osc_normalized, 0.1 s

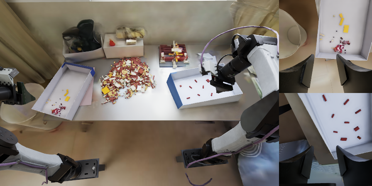R 295 -403 174, 6 21 -97, 96 -27 0, 56. L 338 533 148, 60 -20 -77, -25 -97 5, 55. Camera -1 2 719, 48 -4 -88, -9 -100 -1

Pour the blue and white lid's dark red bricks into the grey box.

[-0.004, -0.009, -0.022, -0.005, 0.014, 0.044, -0.26, 0.006, 0.019, -0.023, 0.000, -0.002, -0.006, -0.27]
